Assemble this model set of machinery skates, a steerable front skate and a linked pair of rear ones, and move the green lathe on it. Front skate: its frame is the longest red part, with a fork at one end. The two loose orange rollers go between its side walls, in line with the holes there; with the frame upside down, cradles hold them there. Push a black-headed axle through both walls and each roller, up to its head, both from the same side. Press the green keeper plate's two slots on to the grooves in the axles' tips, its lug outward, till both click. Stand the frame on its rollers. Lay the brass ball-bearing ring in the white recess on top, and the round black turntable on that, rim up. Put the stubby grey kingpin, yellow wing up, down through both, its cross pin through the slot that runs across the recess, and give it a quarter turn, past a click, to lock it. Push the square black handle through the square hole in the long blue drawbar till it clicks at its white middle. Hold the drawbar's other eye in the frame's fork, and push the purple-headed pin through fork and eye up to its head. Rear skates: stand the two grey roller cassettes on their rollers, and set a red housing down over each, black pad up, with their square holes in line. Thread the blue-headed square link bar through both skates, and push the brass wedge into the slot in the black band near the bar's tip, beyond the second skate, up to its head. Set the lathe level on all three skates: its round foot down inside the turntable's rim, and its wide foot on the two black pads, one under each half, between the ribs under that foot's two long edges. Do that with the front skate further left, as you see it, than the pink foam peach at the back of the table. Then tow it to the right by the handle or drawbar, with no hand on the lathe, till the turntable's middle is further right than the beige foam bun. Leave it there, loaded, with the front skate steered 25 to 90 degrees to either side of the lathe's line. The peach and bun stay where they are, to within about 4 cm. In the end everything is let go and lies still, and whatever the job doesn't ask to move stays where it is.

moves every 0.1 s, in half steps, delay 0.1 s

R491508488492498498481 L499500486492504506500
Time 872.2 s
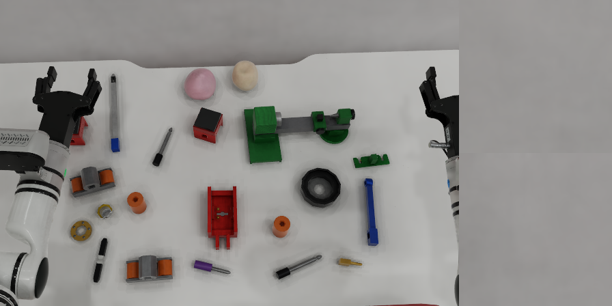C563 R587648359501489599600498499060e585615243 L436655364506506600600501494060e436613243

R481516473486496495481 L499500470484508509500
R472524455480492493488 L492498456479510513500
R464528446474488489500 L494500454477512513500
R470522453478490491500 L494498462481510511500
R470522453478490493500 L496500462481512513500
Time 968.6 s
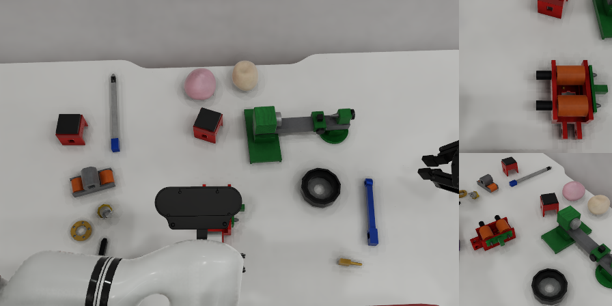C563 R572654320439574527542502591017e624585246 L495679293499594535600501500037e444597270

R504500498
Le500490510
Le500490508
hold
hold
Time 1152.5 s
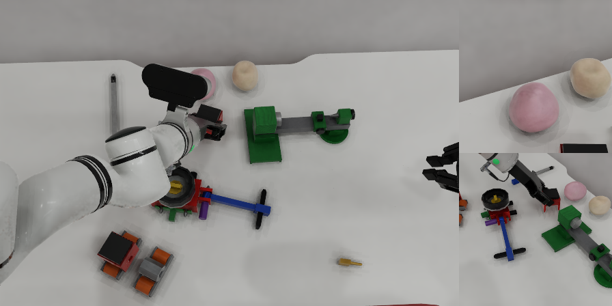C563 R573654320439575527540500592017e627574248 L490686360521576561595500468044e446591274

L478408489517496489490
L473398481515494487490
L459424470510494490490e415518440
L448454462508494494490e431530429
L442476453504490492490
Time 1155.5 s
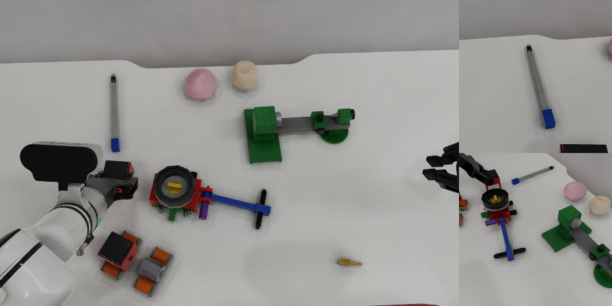C563 R573654320439575527540500592017e627574248 L452684330504577564600501493044e421609232

L504500500
hold
L504510500
L504518500
L504520500
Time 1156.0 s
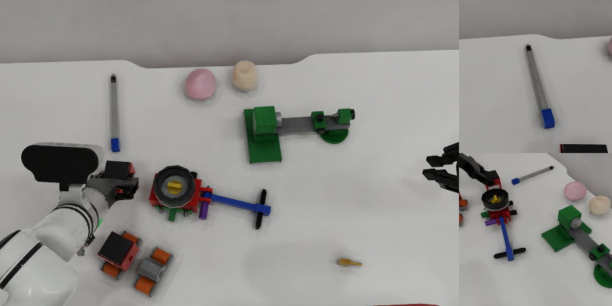C563 R573654320439575527540500592017e627574248 L452686330504576564600501493044e423610231

L504512500
L504512500
L506512500e518510493
L504510500e518510493
L504510500
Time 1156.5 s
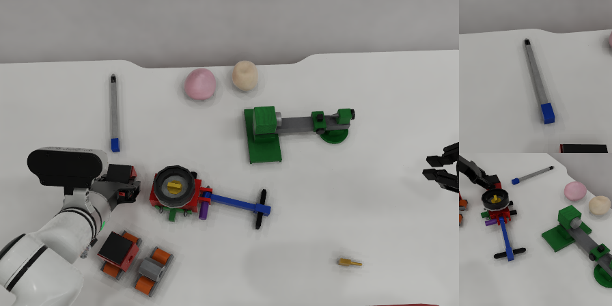C563 R573654320439575527540500592017e627574248 L452689330504576564600501493044e426612230

L502512500
L502508498
hold
hold
hold
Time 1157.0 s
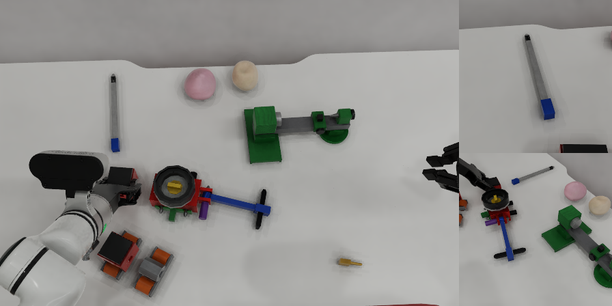C563 R573654320439575527540500592017e627574248 L452691330504577564600501493044e428613229

L502500502500500500514
L502500502500500500508
L500500502500500500507
hold
hold
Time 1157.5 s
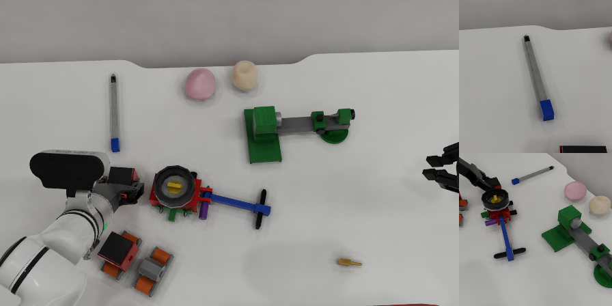C563 R573654320439575527540500592017e627574248 L452691330504577564600500493052e428613229

hold
L500492492
L499484486
L497476476
L497474468
L498470456
L496470446
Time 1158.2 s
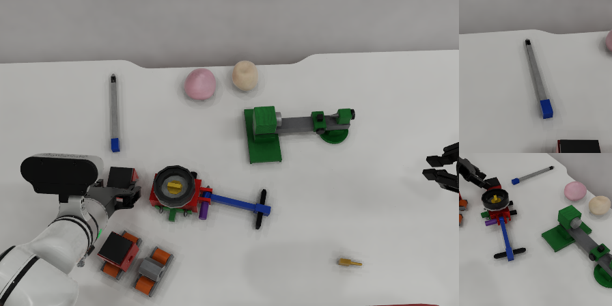C563 R573654320439575527540500592017e627574248 L452685325504576564600501492052e426612224

L496478454e519504443
L497488470
L499492482
L499494484
L499494484
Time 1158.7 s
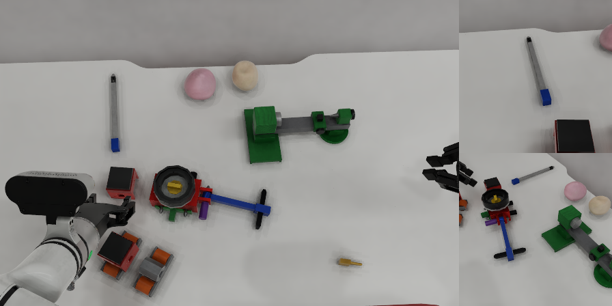C563 R573654320439575527540500592017e627574248 L451681317504576564600500493052e428613214

L501496484
L501494484
L501498488
L500500494
hold
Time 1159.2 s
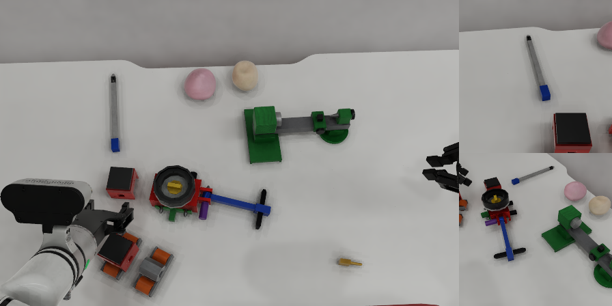C563 R573654320439575527540500592017e627574248 L451679314504576564600501493052e429613212

hold
hold
L500490506486500501505
L499482512472500501505
L505470526470502503500
L503474524466502503500
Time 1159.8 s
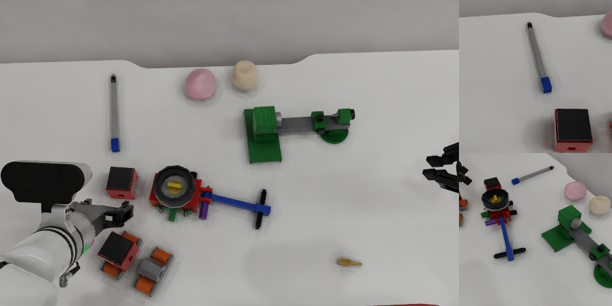C563 R573654320439575527540500592017e627574248 L451677316504586551600500493056e427612224

L503480520472500503500e483472611
L501486518480500503500e488472586
L499492512482502503500
L498496508490500502500
L498498506
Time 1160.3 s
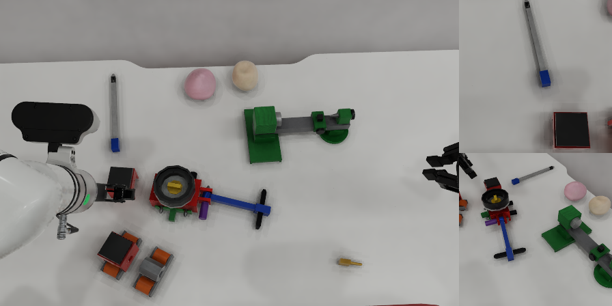C563 R573654320439575527540500592017e627574248 L452674319502594535600500493056e425608244

hold
hold
hold
L501514512
L501528524
L504542536
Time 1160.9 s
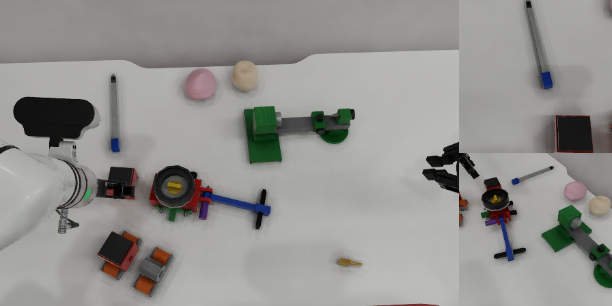C563 R573654320439575527540500592017e627574248 L451677322502594534600500493056e426607247

L504546538
L505532526
L503528518
L503528518
L501528516
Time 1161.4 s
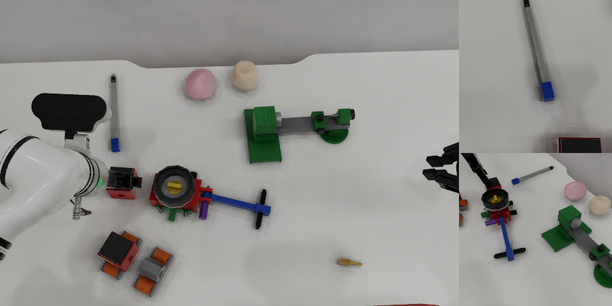C563 R573654320439575527540500592017e627574248 L452685328502594534600500493056e429607251

L502518510
L502516506
L502514506e496494508
L502514506e496492510
L500510506
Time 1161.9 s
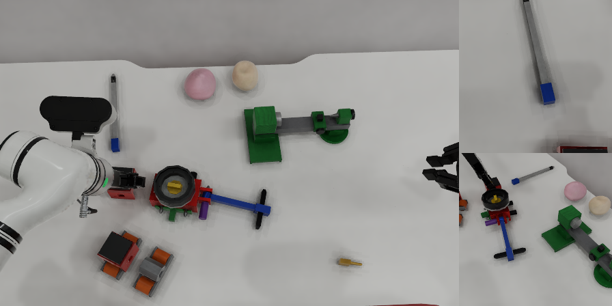C563 R573654320439575527540500592017e627574248 L452690330502594534600500493056e431606253

L500512504
L502514504
L502512504
L502506502500500500490
L504502500500500498490
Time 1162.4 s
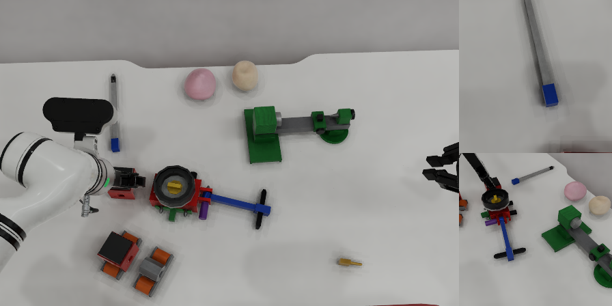C563 R573654320439575527540500592017e627574248 L452692331502594534600500494055e431606254

L504500500500500498460
L500500500500500500460
L498500500500500500460
L498500500500500500460
L500500500500500500460
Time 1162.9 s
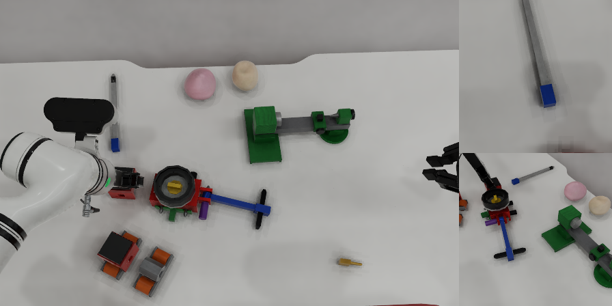C563 R573654320439575527540500592017e627574248 L452692331503594534600500493044e431606254

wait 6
L500482498
L500464498
L504450490498486500490
L509446478496470498490
L515444473496466500490
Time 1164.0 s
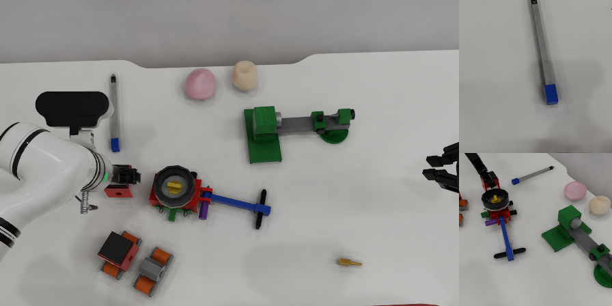C563 R573654320439575527540500592017e627574248 L452685329500594533600499502044e430605254

L517446471496464500490
L522450465496464500490e509494516
L522454461496464500490e505490518
L522462455498466502490
L524470451498464502490
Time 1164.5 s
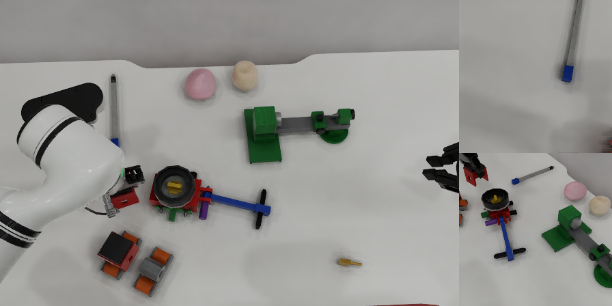C563 R573654320439575527540500592017e627574248 L456673320490596527593499537044e434605256

L531484443498464500490
L528492445500464500490e520504505
L529502441500464502490e518502505
L525504443500466504490
L529510443502464504490
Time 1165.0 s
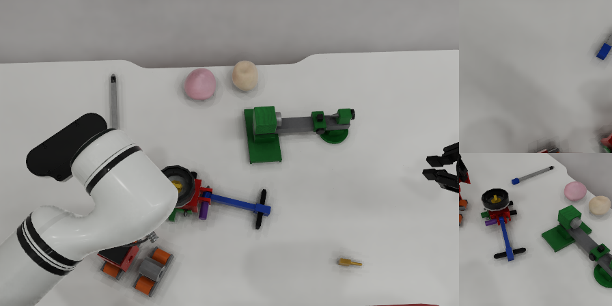C563 R573654320439575527540500592017e627574248 L463671305479595521571500570044e441608256

L526514445502466504490
L518510463500480502490e510498506
L513514473500484502490e499492514
L505514480502482504490
L511516476502482504490
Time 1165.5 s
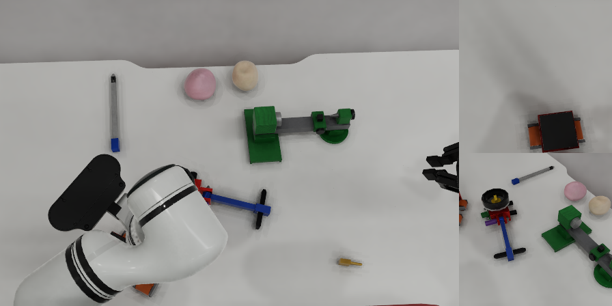C563 R573654320439575527540500592017e627574248 L467674296473595517554500584044e446609256

L509514478502486502490
L507508484500494502490e493490516
L502510492500496502490e485484523
L498510502
L498514500
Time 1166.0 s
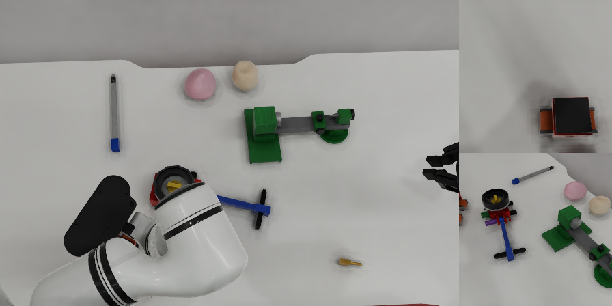C563 R573654320439575527540500592017e627574248 L469677292470594516546500589044e448609257

L500516498500498500490
L500516498e489486520
L500512498500498500490e487480527
L496502504
hold
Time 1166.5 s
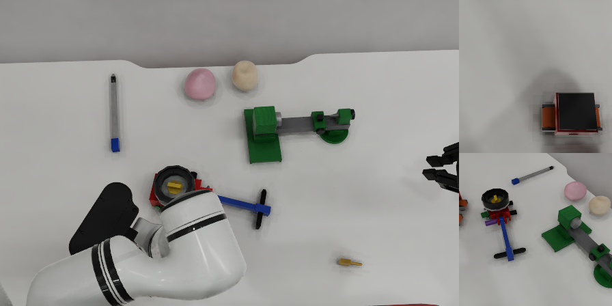C563 R573654320439575527540500592017e627574248 L469680292470594515545500590044e446607259

hold
hold
L500506498
L500512498500500504490
L500516498
L502516500e499482524
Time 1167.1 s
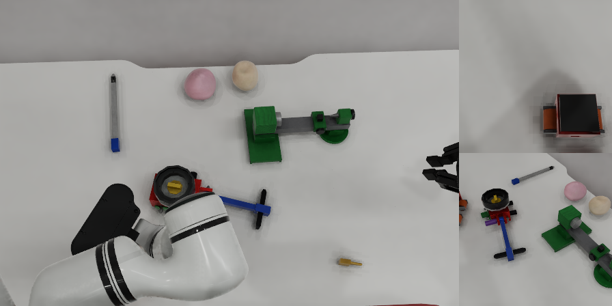C563 R573654320439575527540500592017e627574248 L468682291468594515545501590044e446606260

L500518502500502502490e497478530
L498516504498504504490
L498512502
L500512500500502504490
L500514500e507490514
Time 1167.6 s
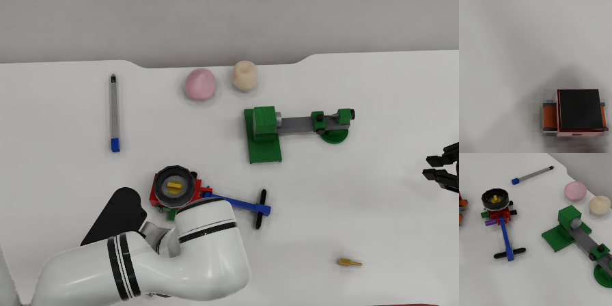C563 R573654320439575527540500592017e627574248 L468686291467593514545502589044e447604263

L500512500e505486518
L500510502498502502490
L500510502
L500506500
hold
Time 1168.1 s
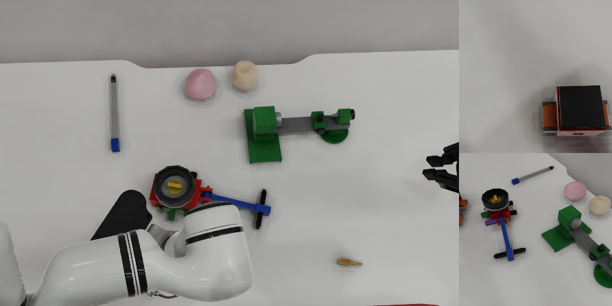C563 R573654320439575527540500592017e627574248 L468688292465593514546504589044e448602265

hold
hold
L500502500500500502514
L500502500500500502508
L502500500500500500507
hold
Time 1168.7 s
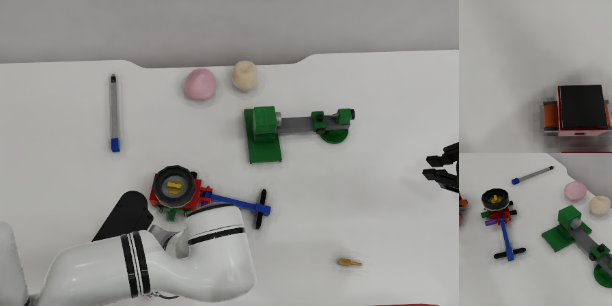C563 R573654320439575527540500592017e627574248 L468689291465593514546504589052e449602265

hold
hold
L502490498
L506480498
L514468497
L518462493
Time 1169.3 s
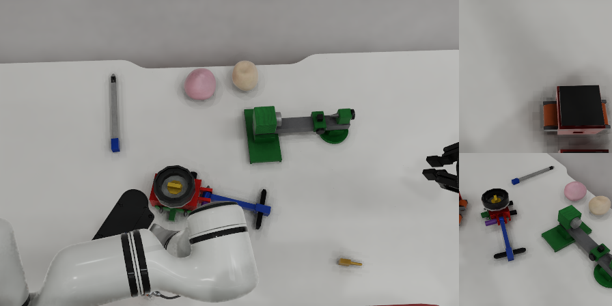C563 R573654320439575527540500592017e627574248 L469686291465592514546504589052e449602266

L531456487e519476527
L539454484e529470529
L541454486
L541456484
L529474487
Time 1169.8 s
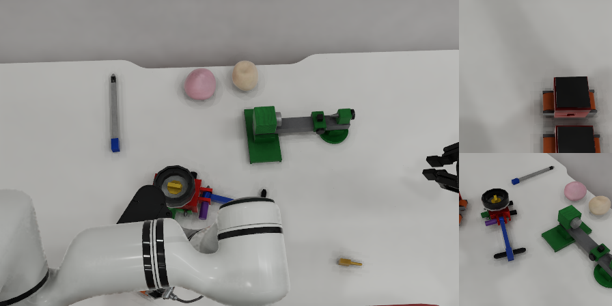C563 R573654320439575527540500592017e627574248 L477675288464592514545504589052e454597270

L510492494e509486512
Le502488510
hold
hold
hold
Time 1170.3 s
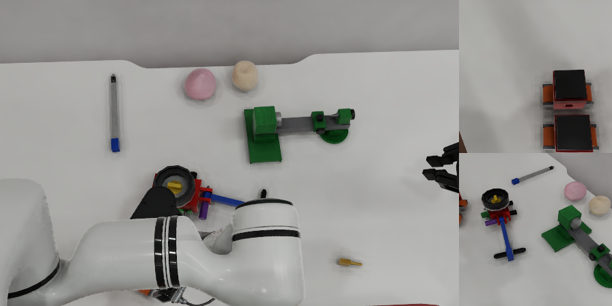C563 R573654320439575527540500592017e627574248 L479673287465593514546504589052e455595272

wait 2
L491500512502508500475
L483500525504516500475
L468500547506526498483
L459500558508532498500e437466521
L453498564510532500500e433464519
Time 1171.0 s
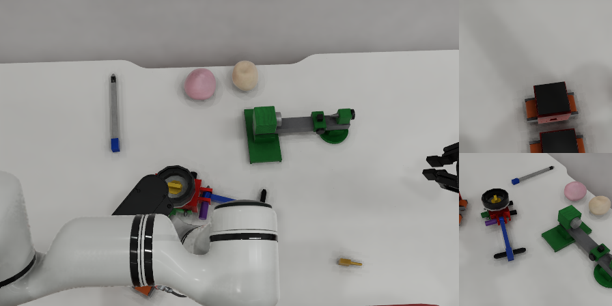C563 R573654320439575527540500592017e627574248 L475673293468592522558501581027e450594273

L455498564508534500500
L470498539506520500500
L468500537506518502500
L468502549508530502500
L468498539508518502500
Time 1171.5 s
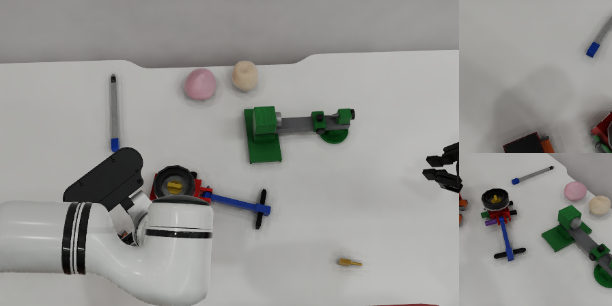C563 R573654320439575527540500592017e627574248 L467673306475590535577497563027e437587276

L468498537508518502500
L466500551508528502500
L466500539508518504500
L468504537508518504500e467500483
L468508549510528506500e457502474
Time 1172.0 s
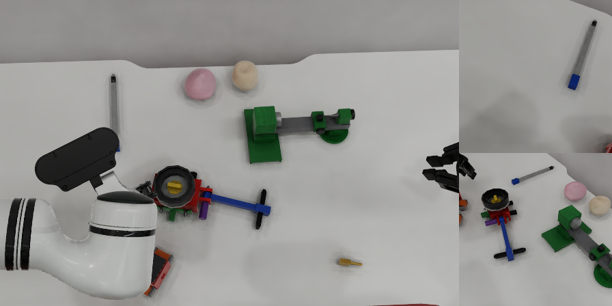C563 R573654320439575527540500592017e627574248 L460673316481587545588496546027e427582274

L466506537508516504500
L468514535508516506500
L470520541510524506500
L469514533508518506500
L475516525508514506500e483516477
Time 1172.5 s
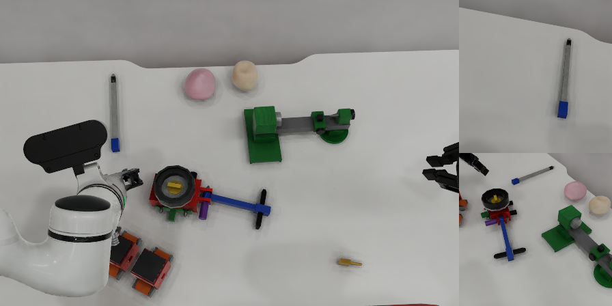C563 R573654320439575527540500592017e627574248 L453676326486582555596497528027e420583270

L483520527508514506500e487524473
L481522521506512504500
L487516519506510502500
L487512515504508504500
L489512512
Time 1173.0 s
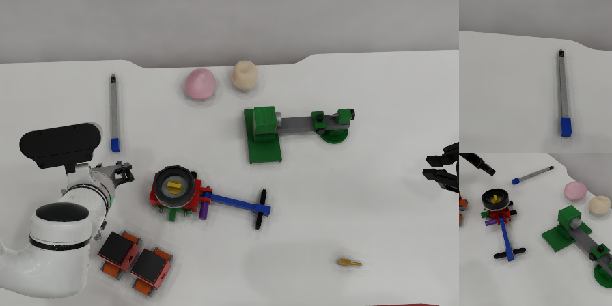C563 R573654320439575527540500592017e627574248 L449680332490578561599500516027e417586266

L498512510e501518488
L498512510502502500500e501520486
L498514508
L496512508
L498508506
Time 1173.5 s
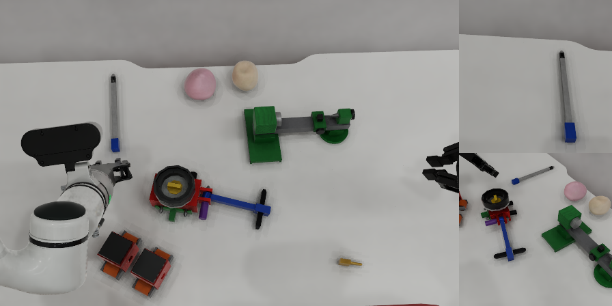C563 R573654320439575527540500592017e627574248 L448682335490578562599501515027e417588264

L498504502
hold
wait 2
L497510516500502502500
L495518534
L494526550
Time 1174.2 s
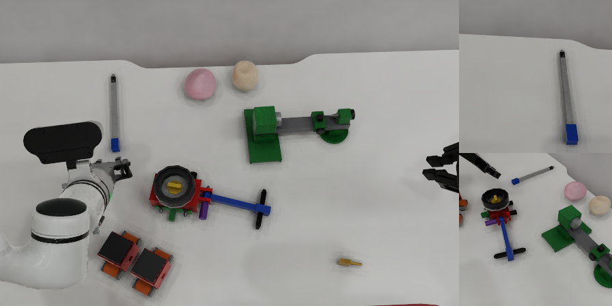C563 R573654320439575527540500592017e627574248 L448685337490578562599501514027e419589265

L494530552
L496520536e524516503
L497520528e522518499
L497524524
L495522524
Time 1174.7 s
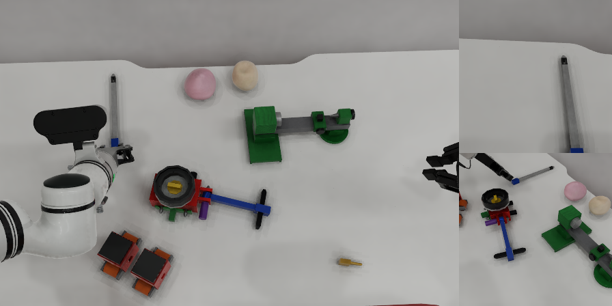C563 R573654320439575527540500592017e627574248 L446691347490578562599502513027e425592267

L501510516
L501510512
L499512512
L497512512
L500508506
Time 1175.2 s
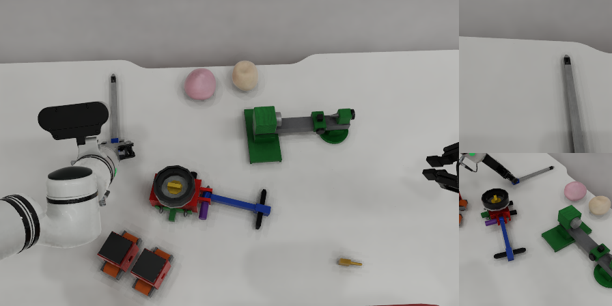C563 R573654320439575527540500592017e627574248 L446694351490578562599502514027e430594268

L500508506
L500510508
L500510508
L502506504500500500490
L502504504500500500490
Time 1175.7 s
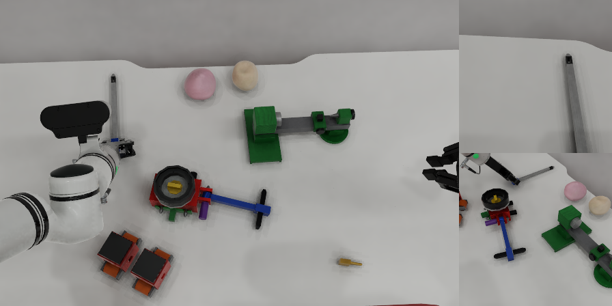C563 R573654320439575527540500592017e627574248 L446697352490577562599502514024e433595268

L500502502500500500476
L500500502500500500481
L500500500500500500487
L500500500500500500487
L500500500500500500487
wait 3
L500484500
L498468498
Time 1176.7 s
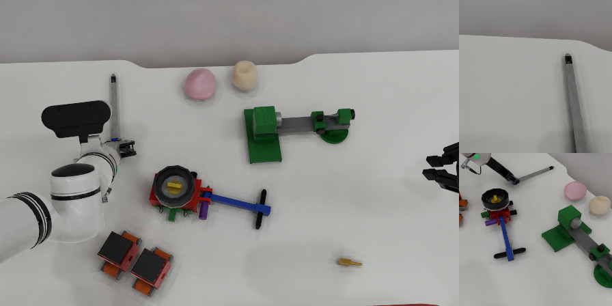C563 R573654320439575527540500592017e627574248 L446696353490578562599501514014e431594268

L485464473498510500490
L474470449496520500490
L470484457496516502490
L470490455496516502490e440490457
L476492443496524500490e432492443
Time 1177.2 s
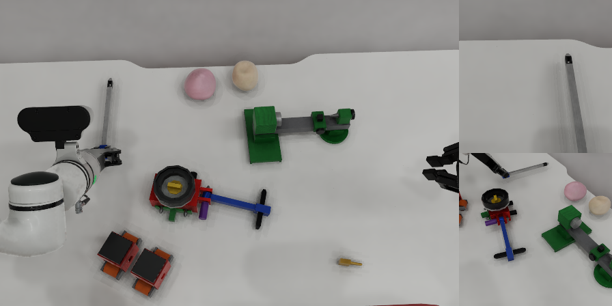C563 R573654320439575527540500592017e627574248 L443690345497579561600502502014e419588264

L467494438496520498490
L465492440498522500490
L471492437498528500490
L467496434498524500490e453484436
L467494436500524500490e457486432
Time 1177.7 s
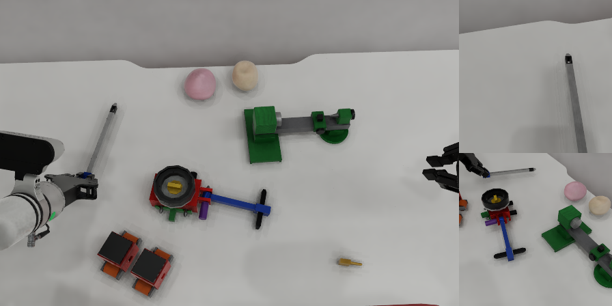C563 R573654320439575527540500592017e627574248 L436689329511581558598502478014e404583252

L469492435500522496490
L469492441500522498490
L469494439500524500490
L469494435502526498490
L465496436502524498490
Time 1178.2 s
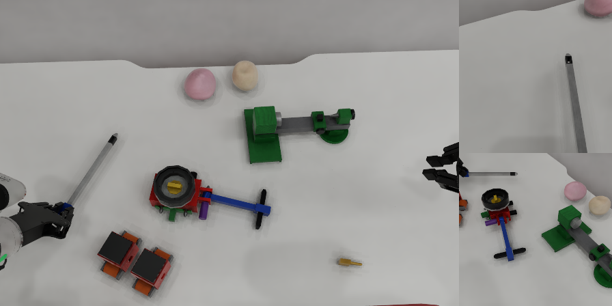C563 R573654320439575527540500592017e627574248 L430687314525580555590501457014e396578239

L468498449502520500490
L478498461504516500490e492482496
L481500469504512498490e496484504
L483500477500504496490
L487498483502508500490
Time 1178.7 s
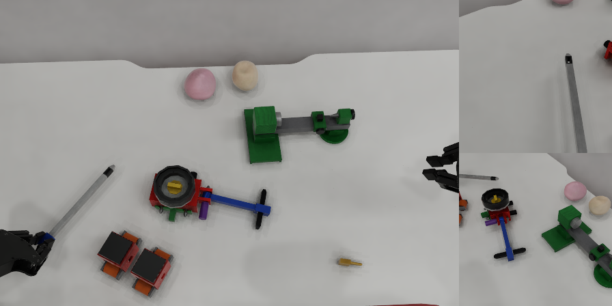C563 R573654320439575527540500592017e627574248 L425687302534578552582501443014e394575234

L492498490
L494506492
L496512496
L498514496500502498490
L498514496
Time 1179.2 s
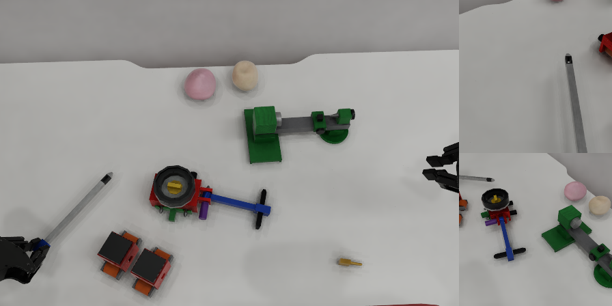C563 R573654320439575527540500592017e627574248 L423688300536578551581502441014e394575234

L498514498
L500510500
L500504500
hold
hold
